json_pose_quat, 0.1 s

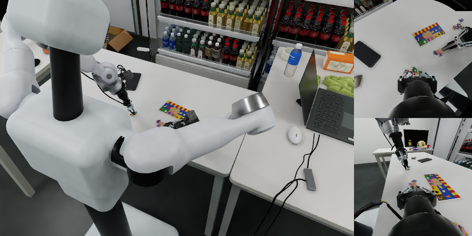R 471 5 9, 21 84 -49, 97 -24 0, 10. L 466 193 20, 21 -16 -97, -58 -82 1, 25. Camera -308 -466 978, 62 32 -71, 46 -89 0
{"right": {"position": [0.471, 0.005, 0.009], "rotation": [0.308, -0.681, -0.532, -0.397], "gripper": 0.010}, "left": {"position": [0.466, 0.193, 0.020], "rotation": [0.046, 0.945, -0.300, 0.124], "gripper": 0.025}}

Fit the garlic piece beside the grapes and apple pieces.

{"left": {"position": [0.466, 0.196, 0.020], "rotation": [0.040, 0.944, -0.302, 0.123]}}
